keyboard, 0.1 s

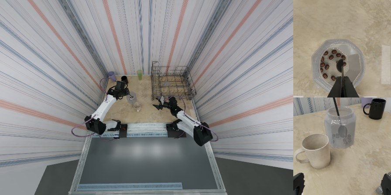R 82 776 388, -87 28 41, 43 1 90, 80. L -206 728 479, 14 80 59, 96 -25 12, 3. Camera 954, -1 87 49, 100 1 0

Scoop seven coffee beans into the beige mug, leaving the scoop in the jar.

L> x3
